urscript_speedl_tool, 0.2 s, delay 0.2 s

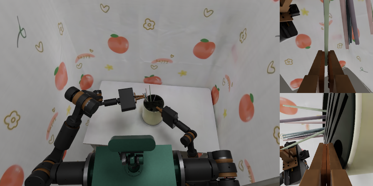R 106 1001 568, -67 16 72, 11 99 -12, 0. L 4 906 601, 98 1 20, -19 -23 96, 3. Camera 1207, -1 82 57, 100 2 0

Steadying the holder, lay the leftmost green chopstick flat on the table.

speedl(in_tool([0.000, 0.012, 0.002, -0.11, 0.02, -0.02]), a=5) # right
rq_move(255) # right
speedl(in_tool([-0.055, 0.001, -0.016, 0.00, 0.00, 0.00]), a=5) # left
rq_move(255) # left
